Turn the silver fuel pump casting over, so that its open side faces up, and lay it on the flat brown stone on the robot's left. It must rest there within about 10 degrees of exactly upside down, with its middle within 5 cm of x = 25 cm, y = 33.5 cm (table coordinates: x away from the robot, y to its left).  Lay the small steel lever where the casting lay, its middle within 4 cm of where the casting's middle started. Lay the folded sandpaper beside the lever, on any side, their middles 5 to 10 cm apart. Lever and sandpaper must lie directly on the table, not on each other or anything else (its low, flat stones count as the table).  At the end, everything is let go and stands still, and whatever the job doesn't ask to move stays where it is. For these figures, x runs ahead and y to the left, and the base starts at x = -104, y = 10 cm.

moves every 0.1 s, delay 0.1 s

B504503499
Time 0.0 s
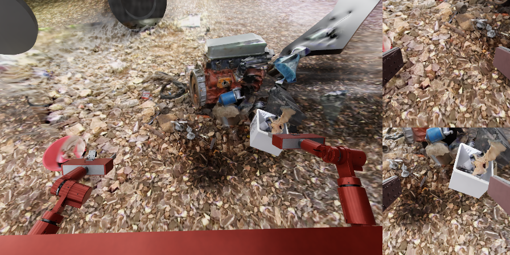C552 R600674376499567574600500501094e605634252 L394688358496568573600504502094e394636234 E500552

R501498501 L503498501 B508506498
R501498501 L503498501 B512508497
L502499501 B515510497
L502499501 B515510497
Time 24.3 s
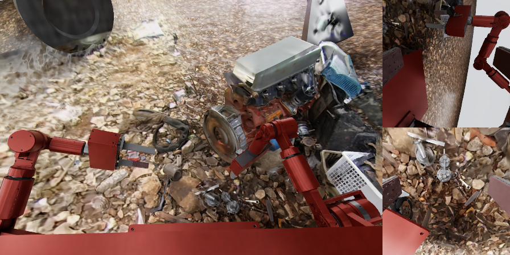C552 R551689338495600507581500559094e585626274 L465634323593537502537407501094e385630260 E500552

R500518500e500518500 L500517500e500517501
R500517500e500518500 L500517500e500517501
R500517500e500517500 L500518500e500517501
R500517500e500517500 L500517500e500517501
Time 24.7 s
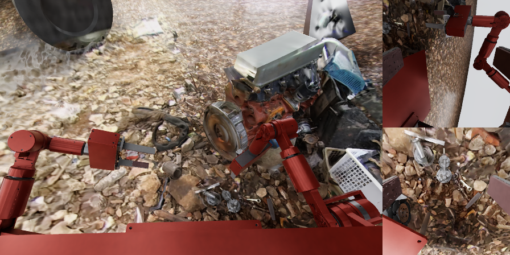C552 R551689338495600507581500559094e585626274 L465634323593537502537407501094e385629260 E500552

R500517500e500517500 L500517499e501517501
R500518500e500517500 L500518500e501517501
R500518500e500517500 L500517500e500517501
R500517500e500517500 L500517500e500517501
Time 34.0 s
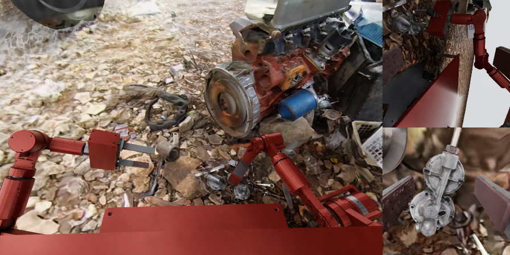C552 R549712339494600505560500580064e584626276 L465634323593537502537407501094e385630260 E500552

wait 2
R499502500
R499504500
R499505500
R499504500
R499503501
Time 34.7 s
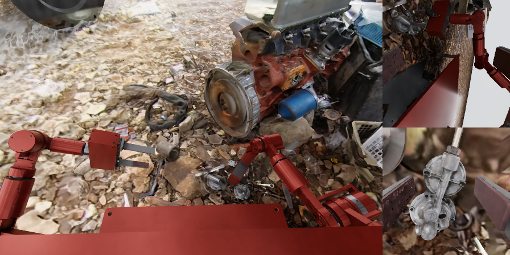C552 R548713339494600505560500580064e584625276 L465634323593537502537407501094e385630260 E500552

R499503501
R499504500
R499505500500499500500
R499504500
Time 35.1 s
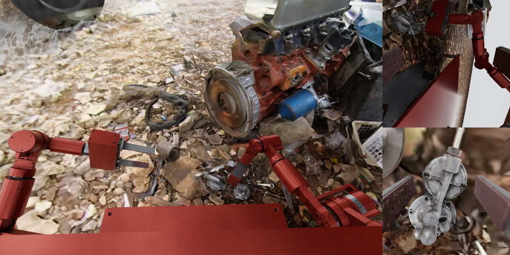C552 R548715339494600505559500581064e583625277 L465634323593537502537407501094e385630260 E500552

R499503500
R499504500
R500504501
R500504501
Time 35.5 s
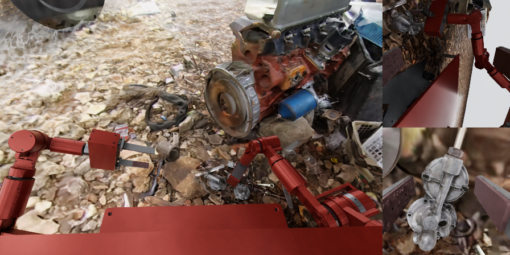C552 R548716339494600505559500581064e583625277 L465634323593537502537407501094e385630260 E500552

R500504500
R500503500
R499504500
R499504500
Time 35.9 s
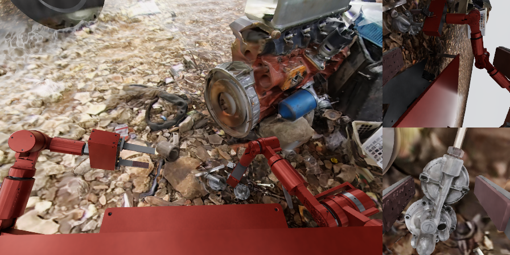C552 R548718339494600505559500581064e582624277 L465634323593537502537407501094e385630260 E500552

R500504500
R500505501
R499503501
R500502500
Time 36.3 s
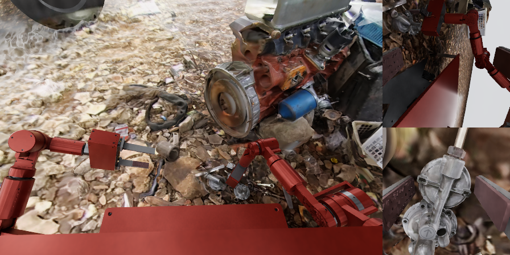C552 R548719339494600505559500581064e582624278 L465634323593537502537407501094e385630260 E500552

R500504500
R500504500
R499503500
R500503500
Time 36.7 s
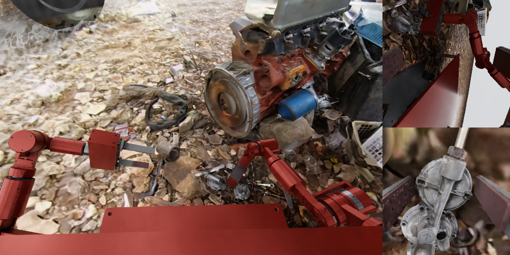C552 R547721339494600505559500581064e582624278 L465634323593537502537407501094e385630260 E500552

R500502501
R500500500
hold
hold
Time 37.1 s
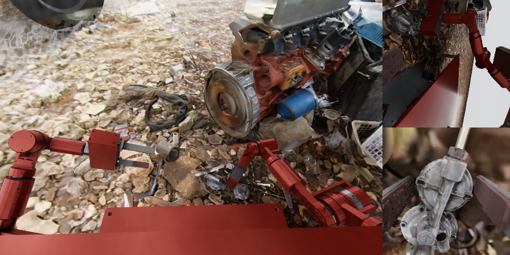C552 R547721340493600505558500581064e581624279 L465634323593537502537407501094e385630260 E500552

hold
hold
R500501500500500500460
R500501500500499500460
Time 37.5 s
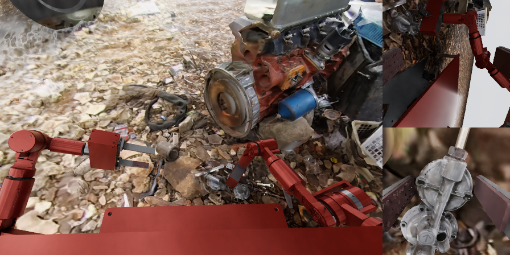C552 R547721340493600505558500581059e581624278 L465634323593537502537407501094e385630260 E500552

R500500501500499500460
R500500501500500500460
R500500500500500500460
hold
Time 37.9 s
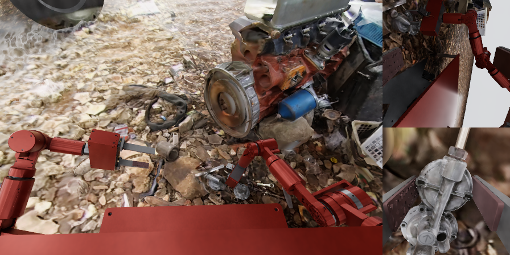C552 R547721340493600504558500581055e582624278 L465634323593537502537407501094e385630259 E500552

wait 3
R500494500 L501500500
R500487499 L502500500500500499500
R502476498 L503499500500500498500
R503466498 L505499500500499497500
R500456499499501503490 L507499500500499496500
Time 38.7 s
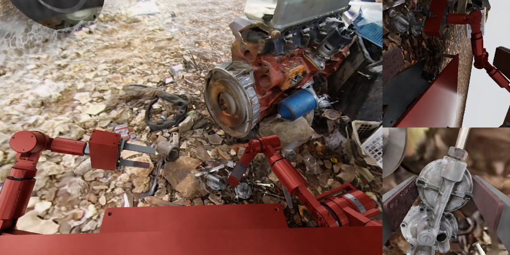C552 R548713339494600504558500582055e583625277 L466634323593536502536407501094e386630259 E500552

R497450498498502505490 L508498499500499495500
R488455499496504512490 L509498499500499495500
R480461500494506519490 L509499499500499496500
R478464501494507521490 L508498499500499496500
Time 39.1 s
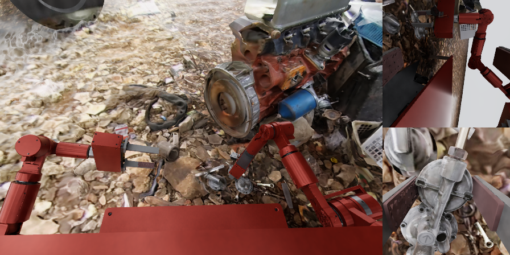C552 R544693338480598499561513578055e586625277 L469633323596529504529404501094e389631256 E500552

R476466501494507521490 L508498500500499495500
R476466501493507521490 L508498500500498495500
R476466501493507521490 L509498499500498496500
R476466501494507521490 L509499499500499496500
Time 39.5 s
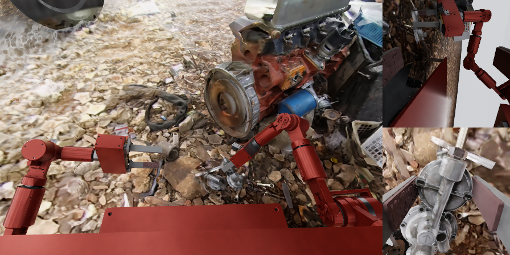C552 R533678338450586493560540569055e587624279 L473632322597523506523403501094e392633254 E500552

R476466501493507521490 L508498499500499495500
R476466501493507522490 L508498499500499495500
R476465501493507522490 L508498500500499496500
R476465501493507521490 L508498500500499496500
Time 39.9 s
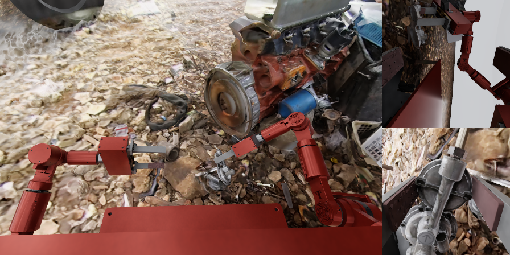C552 R523663339424564492550565557055e585624278 L477631322598516508516401501094e396634251 E500552

R476465501493507521490 L509499499501499495500
R476465501493507521490 L509499499501499495500
R476466501493507521490 L508498499500499496500
R476466501493507522490 L508498499500499496500
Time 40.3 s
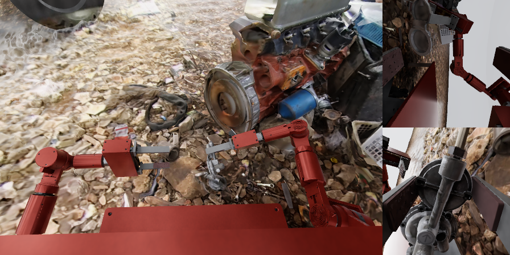C552 R512648339407537496531584545055e581624275 L480631322599509509509400500094e399635249 E500552

R477465500493507522490 L508498500500498495500
R480470500493506518490 L507498500500499496500
R483474501494505516490 L506499499500499497500
R488481501496503512490e495503492 L505499500
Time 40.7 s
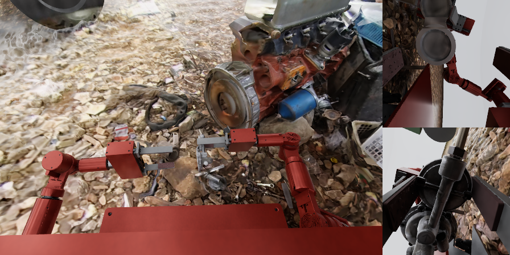C552 R503634339400508503508594534055e574625270 L483630322599503511503400500094e403635247 E500552

R492488500497502507490e500503494 L503500500500500498500
R497494500499501503490 Le494500500
Le493500500
hold
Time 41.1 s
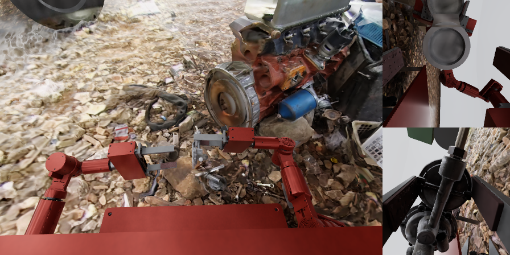C552 R500630339400499506501595531055e572626268 L485629322599500512500400500094e403635246 E500552

hold
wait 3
L503500500
L506500500
L511501500
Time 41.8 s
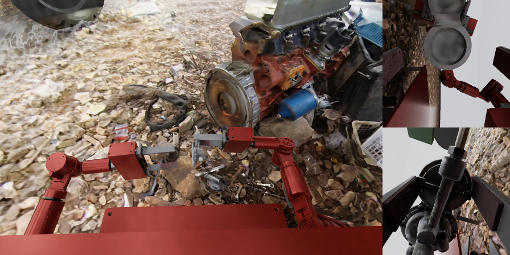C552 R500630339400499506500595531055e572626268 L485630322599501512501400500094e403635246 E500552

L516501501
L520501502
L522501502e503500504
L520500502e499500505
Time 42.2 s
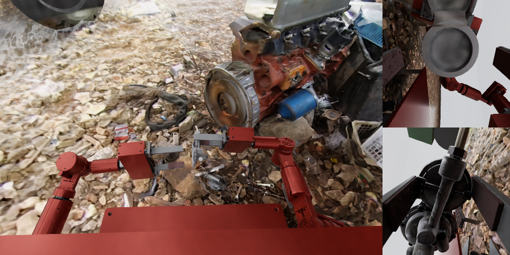C552 R500630339400499506500595531055e572626268 L493630322599500512500400500094e407635247 E500552

L517501501
L513501501
L511500501
L507500501e492500504
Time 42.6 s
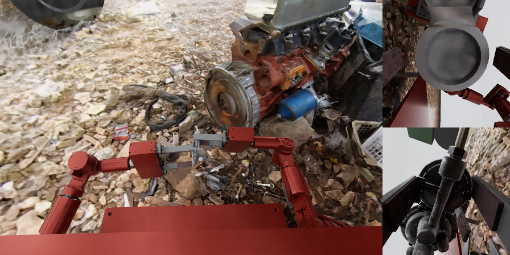C552 R500630339400499506500595531055e572626268 L499630323599501512501400500094e408635249 E500552

L504500500e488500504
hold
hold
hold
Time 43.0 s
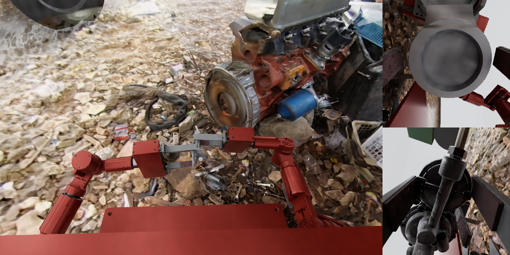C552 R500630339400499506500595531055e572626268 L501630323599500512500400500094e406635250 E500552

hold
L500500500500500500460
L500500500500500500460
L500501500500500500460
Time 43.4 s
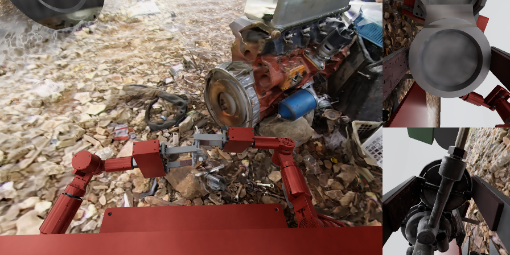C552 R500630339400499506500595531055e572626268 L501630323599500512500400500076e406635250 E500552

L500500500499500500460
L500500500500500500460
L500500500500500500460
hold
